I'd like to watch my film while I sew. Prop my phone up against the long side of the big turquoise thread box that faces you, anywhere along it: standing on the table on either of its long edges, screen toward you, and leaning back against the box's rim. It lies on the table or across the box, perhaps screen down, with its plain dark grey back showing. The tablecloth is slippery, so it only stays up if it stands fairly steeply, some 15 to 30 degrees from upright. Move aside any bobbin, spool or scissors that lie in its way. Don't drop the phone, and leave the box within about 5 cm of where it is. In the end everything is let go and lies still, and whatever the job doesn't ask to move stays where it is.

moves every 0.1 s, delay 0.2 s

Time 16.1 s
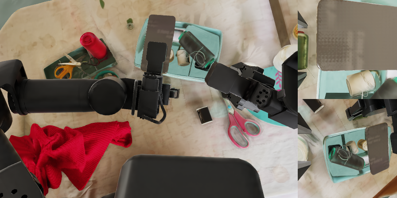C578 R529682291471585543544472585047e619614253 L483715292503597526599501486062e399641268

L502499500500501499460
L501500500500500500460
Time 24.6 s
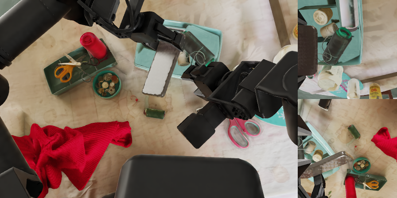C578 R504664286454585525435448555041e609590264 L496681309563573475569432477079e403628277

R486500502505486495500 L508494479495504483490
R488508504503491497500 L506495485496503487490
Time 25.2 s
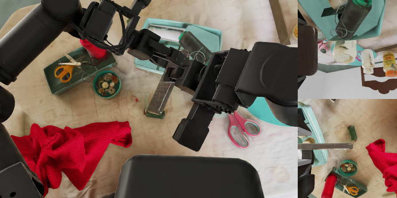C578 R496667286454587520421450535041e601587269 L500679299579551465547414480079e401636273

R497509503 L501497500
R499504502 L501498501
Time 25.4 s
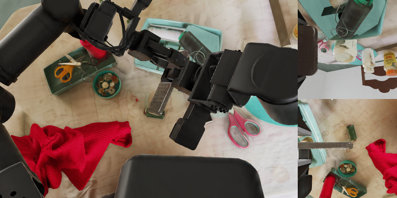C578 R495669287454587520421450535041e599588271 L500679299579551465546414480079e401636273

R500502502 L501498501
hold
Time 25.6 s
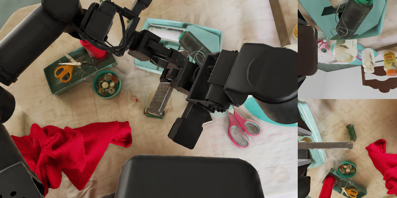C578 R494670287454587520421450535041e598589272 L500679299579551465546414480079e401636273

hold
hold
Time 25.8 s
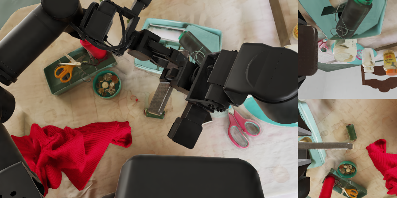C578 R494670287455587520421450535041e598589272 L500678299579550465546414480079e401636273

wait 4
R500500500500500500460
R500500500500500500460
R500500500500500500472
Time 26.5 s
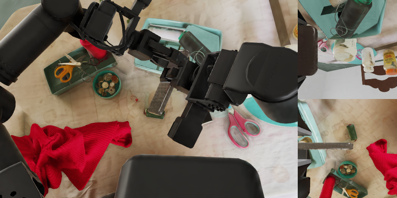C578 R494670287455587520421450535028e598589272 L500678299579550465546414480079e401636273

R499499500501500501490
R500499500501500501490
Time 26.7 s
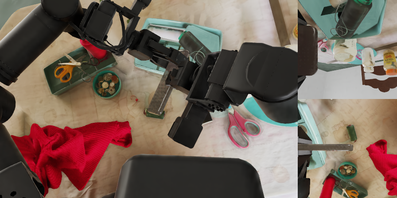C578 R495671287455587519420451535011e598589272 L500678299579550465546414479079e401636273

R500499500500500500490
L500499500500500500524
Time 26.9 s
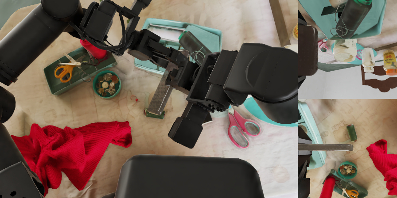C578 R495671287454587520421450535011e598589272 L500679299579550465546414479079e401636273

L500499500500500500524
L496497501500500500521
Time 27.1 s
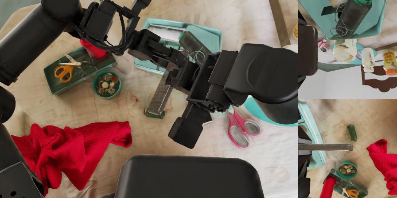C578 R495671287455587520421450535011e598589272 L500678299579550465546414480080e401636273

L491497504500500500507
L480492507500499500500
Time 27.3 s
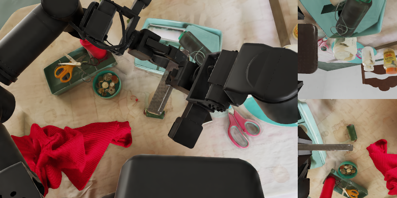C578 R495671287455587520421450535011e598589272 L500677299579550465545413479102e401636273

L472489511
R499500501499503499490 L461486512500495501500
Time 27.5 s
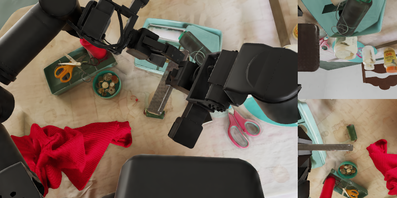C578 R495671287455587520421450535011e598589272 L497676300579549464545413480102e400634272

R499501501497507498490 L453486512500493501500
R498503502494512497490 L443490508501491501500
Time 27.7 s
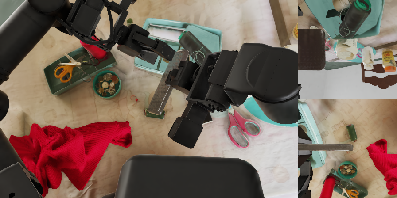C578 R495671287456587520421451537011e598589272 L490673302580549466545413481102e396632270

R497504501492516496490 L440492506501489501500e466480467
R495504502490520495490 L437494503500487501500e467479463
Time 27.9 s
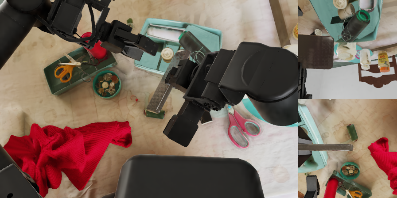C578 R495671288459589520423455546011e595590274 L480670304582549471546413483102e391629266

R494504502488521495490 L438495502500487502500
R493504503488522495490 L448497501500489502500
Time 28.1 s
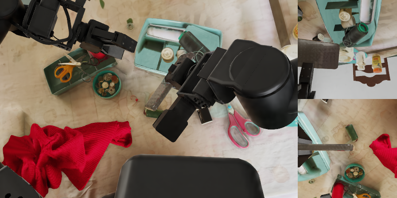C578 R495673288466592519430462560011e591592277 L467668305585549479547413488102e384625259

R494505504488523495490 L458498500500492501500
R493505503489523495490e470531513 L473499499499495501500
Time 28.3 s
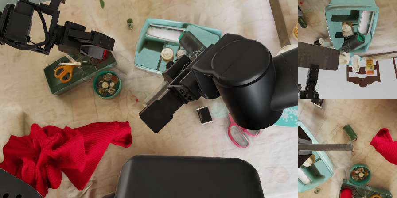C578 R494674289473595515439471574011e585596280 L456667306586549486549413491102e380622253

R493505503489523495490e469531511 L483501500499496501500
R492505501487523495490 L492502499
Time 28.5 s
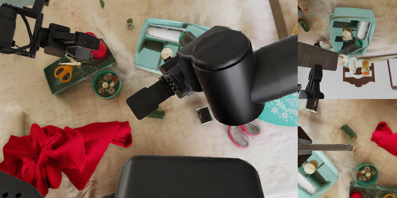C578 R494675290480597512452480585011e579601283 L451666306586549489549413493102e378621249

R493505503487524495490 L495503499
R493506503488524495490 L498502500
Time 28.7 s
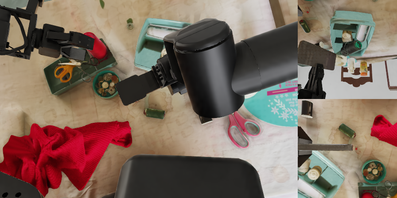C578 R493676290486599506466490594011e573606285 L449666306586549490549413494102e377620248

R495505505488523494490 L497502500
R497508509490522494490 L497502500
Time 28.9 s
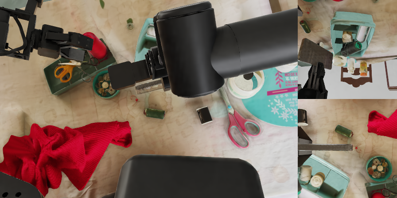C578 R492678289489599498483500598011e566607286 L449666306586549490549413494102e377620248

R499515509491520495490 L498501500
R502523508493516495490
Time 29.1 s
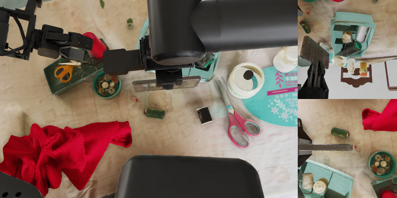C578 R490679290492599492498508600011e562606286 L449666306586550490549413494102e377620248

R503530506493513495490e489501500
R502531503494509497490e491498500 Le499494501
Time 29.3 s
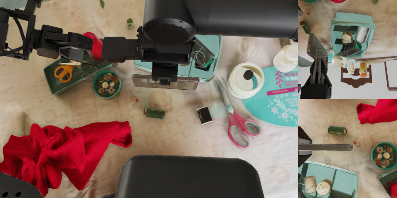C578 R490682292494599488511513599011e559607286 L449666306586550490549413495102e377620248

R505527506497507497490 Le499494501
R504520505498505497490
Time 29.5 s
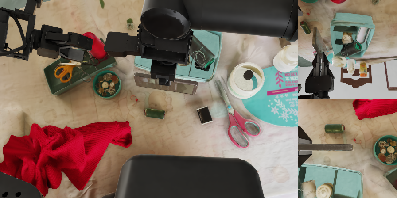C578 R490689293494598483518518597011e557608286 L449667306586549490549413495102e377619248

R502515501498503498490
R501508499e497492500
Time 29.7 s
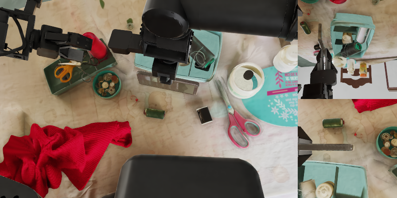C578 R491693294495598482522519596011e556609286 L448667306586550490550413495102e377619248

R501503499e499490500
R504500502
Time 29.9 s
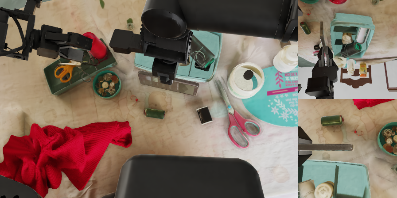C578 R490695294495598480523520595011e555608286 L449667306586550490550413495102e377619248

R502500500
R502501499
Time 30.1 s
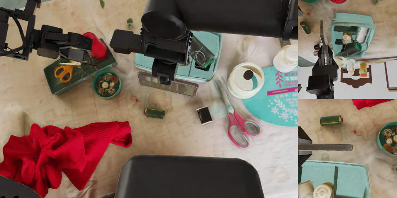C578 R491694294495598481523519595011e555607286 L449666306586550490549413495102e377618248

R502501499
hold
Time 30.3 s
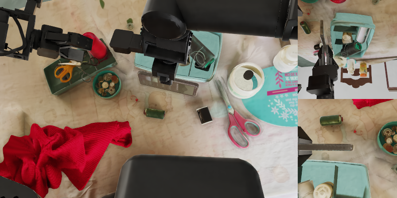C578 R491695294495598481523520595011e555607286 L449666306586550490549413495102e377618248

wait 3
R500502501
R500504502
R500505501
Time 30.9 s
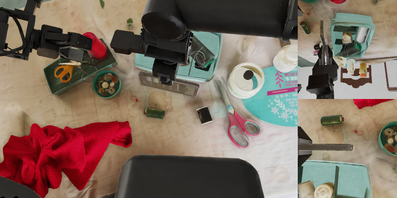C578 R491695294496598481523519595011e555607286 L449666306586550490549413495102e377618248

R499505500e498491500
R499505500e497490500
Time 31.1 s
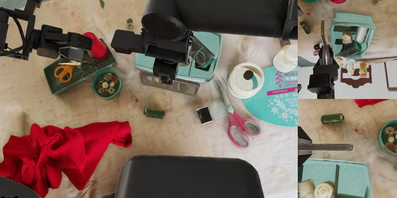C578 R491696295496598482523519596011e555607286 L449666306586550490549413495102e377618248

R501504503
R500505502
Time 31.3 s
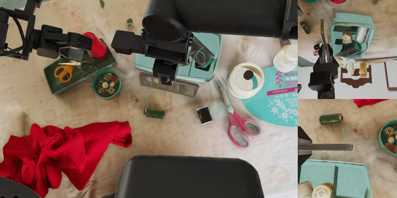C578 R491697294496598481523520595011e554606286 L449666306586550490549413495102e377618248

R499504500
R499504500
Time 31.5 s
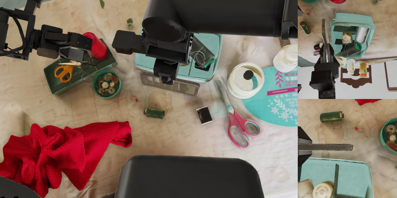C578 R491697295496598481523519596011e554605286 L449666306586550490549413495102e377618248

R499505499
R499506499
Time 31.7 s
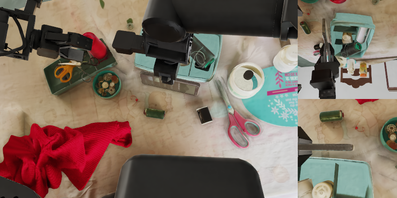C578 R492698295496598482523519596011e554605286 L449666306586550490549413495102e377618248

R499506499
R500500500
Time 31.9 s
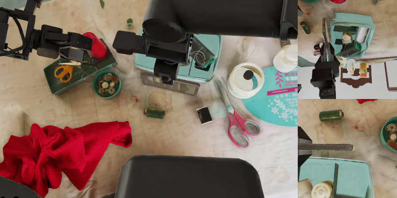C578 R492698295496598481523519595011e554606286 L449666306586550490549413495102e377618248

hold
R500500500
hold
R499500500500501500514
R498500499500501500508
R499497500504501500509
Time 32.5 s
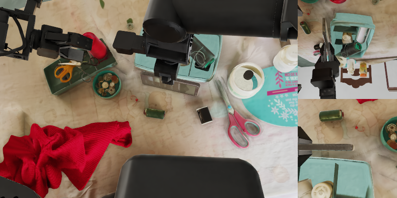C578 R492698295496598481523519595012e554606286 L449666306586550490549413495102e377618248

R499495501508500499500
R500496504509499498500
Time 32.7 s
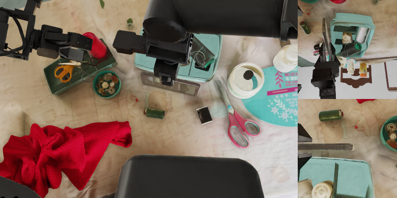C578 R492698295496599484524517596019e554605286 L449666306586550490549413495102e377618248

R500497507510500498500
R501499507509500498500
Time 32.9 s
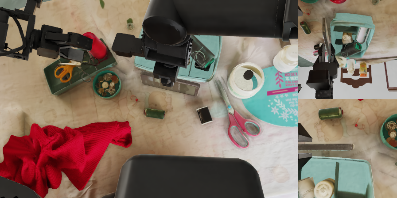C578 R492697296498599490524510597021e555605286 L449666306586550490549413495102e377618248

R502500506507500498500
R501497503503500499505
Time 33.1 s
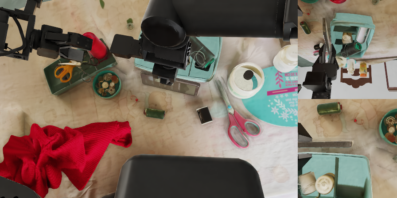C578 R492697297499600497524503597021e555604286 L449666306586550490549413495102e377618248

R499494500501499500505
R502486499500500501512
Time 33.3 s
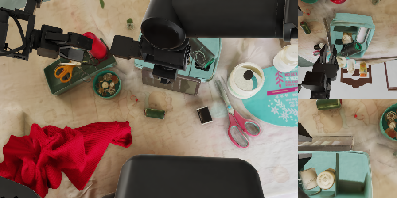C578 R492697298500600500525500597022e555603286 L449666306586550490549413495102e377618248

R505479498500500503509
R516471499501500508522
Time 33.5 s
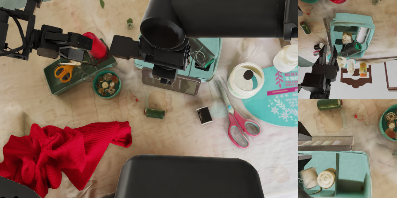C578 R492695297499600499524501597028e556602286 L449666306586550490549413495102e377618248

R524466496501500512518
R530466496501501515526
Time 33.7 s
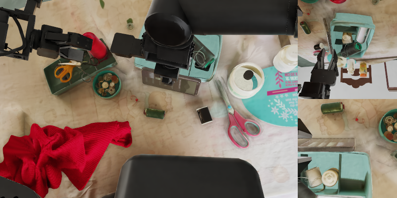C578 R495689297495600500524502597038e563599285 L449666306586550490549413495102e377618248

R529469494501501516517
R523478495501501513516
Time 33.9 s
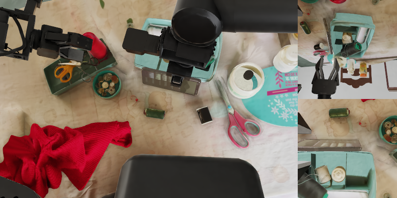C578 R501682296484599501524503597053e577598283 L449666306586550490549413495102e377618248

R515486495501500509509
R506493496500500504505
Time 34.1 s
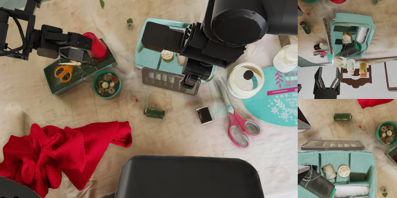C578 R507677296475597502525504597065e588598279 L449666306586550490549413495102e377618248

R502498498
hold
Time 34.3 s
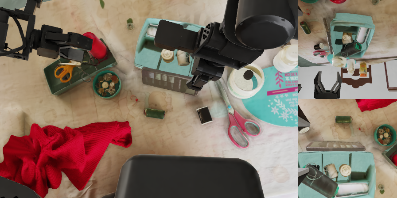C578 R508676295472596502524505597069e593599277 L449666306586550490549413495102e377618248

hold
hold
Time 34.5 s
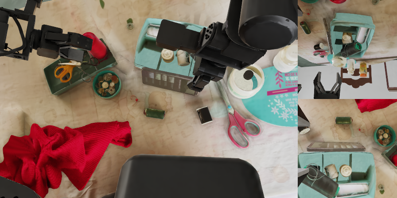C578 R508676295472596502524505597069e593599277 L449666306586550490549413495102e377618248

hold
hold
